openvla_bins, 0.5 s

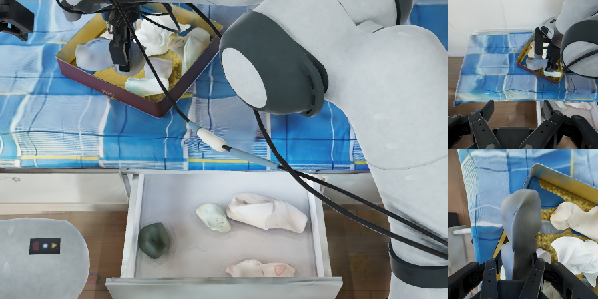R -202 -190 1049, -6 60 80, 8 -80 60, 53. L -333 -166 731, 1 10 99, 100 2 -1, 89. Camera 851, 0 -57 -82

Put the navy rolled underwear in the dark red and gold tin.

120 113 143 133 132 135 41 128 128 128 128 128 128 254
